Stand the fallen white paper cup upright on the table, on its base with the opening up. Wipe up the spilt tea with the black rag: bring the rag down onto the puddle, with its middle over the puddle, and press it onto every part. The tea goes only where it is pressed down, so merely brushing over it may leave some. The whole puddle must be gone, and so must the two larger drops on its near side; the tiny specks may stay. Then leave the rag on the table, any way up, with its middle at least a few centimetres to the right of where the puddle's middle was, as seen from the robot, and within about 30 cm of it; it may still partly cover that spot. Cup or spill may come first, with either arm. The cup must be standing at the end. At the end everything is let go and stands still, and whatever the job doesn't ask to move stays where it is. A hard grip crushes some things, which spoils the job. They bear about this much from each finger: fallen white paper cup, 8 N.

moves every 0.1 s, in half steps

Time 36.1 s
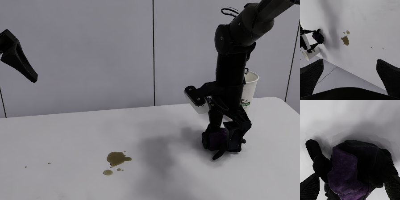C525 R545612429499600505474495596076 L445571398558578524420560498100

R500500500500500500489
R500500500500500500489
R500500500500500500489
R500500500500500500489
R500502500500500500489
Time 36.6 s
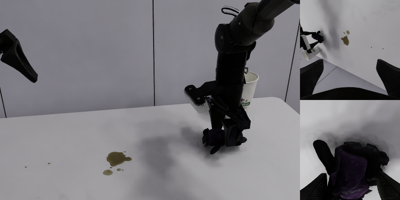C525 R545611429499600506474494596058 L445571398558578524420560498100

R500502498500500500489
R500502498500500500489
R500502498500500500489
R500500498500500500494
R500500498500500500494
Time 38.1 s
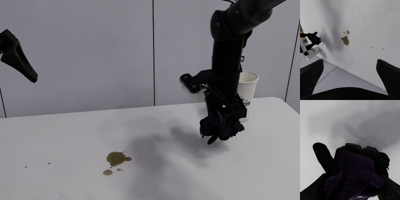C525 R543605428499600505475495597055 L445571398558578524420560498100

R495482505
R497488505
R500494502
hold
hold
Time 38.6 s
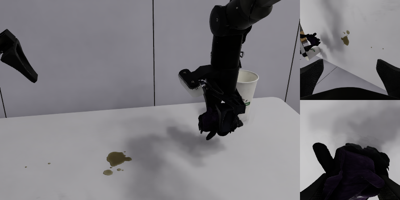C525 R542602429498600506475494597055 L445571398558578524420560498100

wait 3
R473500495500492500500
R445500489498486500500
R421500486500482500500
R413506485498482500500
R414512483498482498500
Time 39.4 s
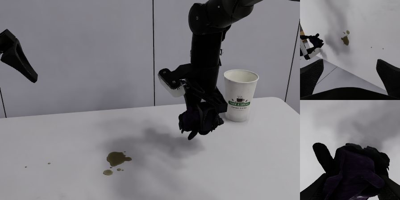C525 R529601427497600507465492593055 L445571398558578524420560498100

R443512489496488497500
R443512489496488497500
R435512487498486500500
R425514487498486500500
R441514488498488500500
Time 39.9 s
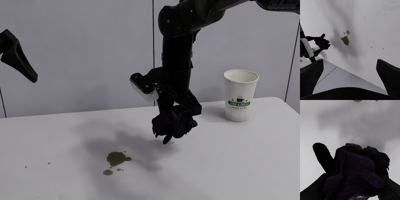C525 R515601425497600507455493589055 L445571398558578524420560498100

R439514488498488498500
R433516487496484497500
R423516487498482498500
R442516486498486498500
R442520486498482498500
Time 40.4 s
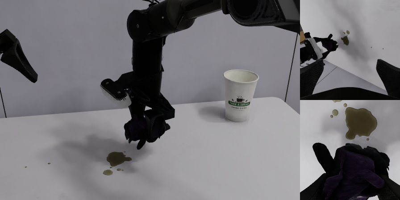C525 R501602422496600506446493584055 L445571398558578524420560498100

R441524488496478497500
R439526490496476497500
R449524488498478498500
R464530489498484500500
R475534493498488500500
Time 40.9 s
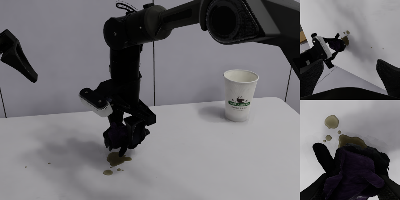C525 R491605421496600506436493577055 L445571398558578524420560498100

R480536496498492500500
R480534498498492500500
R480530498500494500500
R484522499
R490522500
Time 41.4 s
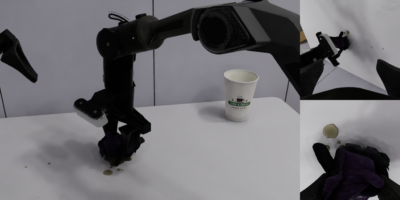C525 R488610419497600504433495574055 L445571398558578524420560498100

R493524503
R495528503
R495528503
R495524503
R498524500
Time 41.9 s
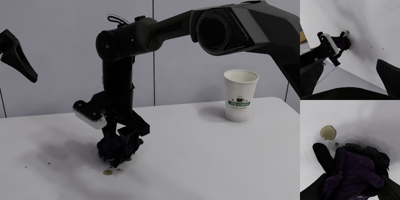C525 R488611420497600505433494574055 L445571398558578524420560498100

R500524500
R500524500
R500522500
R500520498
R502518498
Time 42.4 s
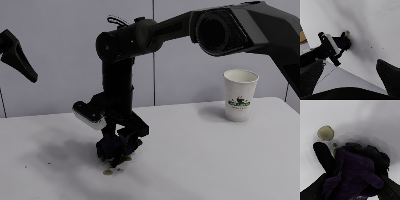C525 R487611420496600505433493574055 L445571398558578524420560498100

R503516496
R503514496
R503512496
R503510495
R503510496
